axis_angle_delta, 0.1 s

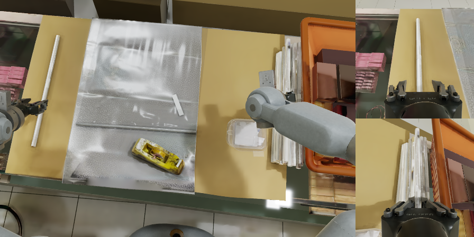R 586 -324 99, 46 -43 -77, -1 -87 48, 13. L 511 516 48, 61 1 -79, 2 -100 0, 60. Camera 103 -9 1155, 33 3 -94, 10 -100 0

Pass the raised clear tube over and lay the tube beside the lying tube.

right position: 0.0 0.0 -0.1; rotation: 0.78 0.40 -0.48 0.1; gripper: 0.0
left position: 1.2 -4.5 0.9; rotation: -0.96 -0.25 0.10 4.7; gripper: 6.0
